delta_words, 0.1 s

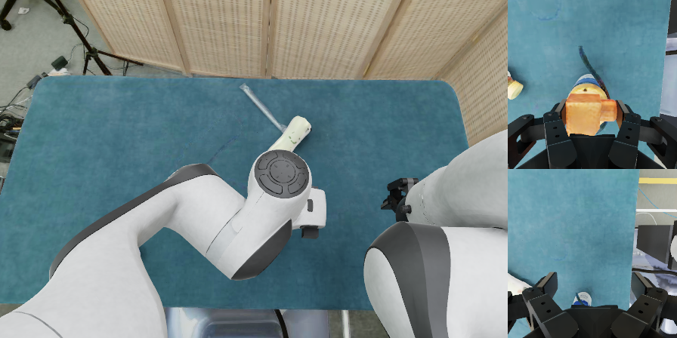R 239 538 95, 2 100 1, -1 1 -100, 85. L 36 681 136, 0 100 0, -7 0 -100, 53. Camera 855, 0 93 37, 100 0 0

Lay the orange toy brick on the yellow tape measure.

L up 1 away 1 open 31
